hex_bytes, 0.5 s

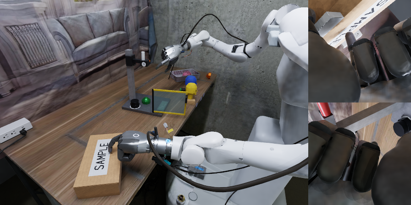R 45 330 982, -63 76 16, 68 44 58, 74, tips -53 -119 236, -52 -210 237, -13 -141 136, 7 -140 130, 21 -146 122. L -136 479 419, -57 82 -7, -82 -57 -9, 49, tips -65 141 221, -65 202 221, -25 149 130, -6 151 126, 10 156 118. Camera 546, 0 51 86, 100 0 0

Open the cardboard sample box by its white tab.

8008008008008008003158008008007FB7F47FE8008008008008008008008008007FCA6E57B8037FD8067A0800800800800800800800800800800800800800800800
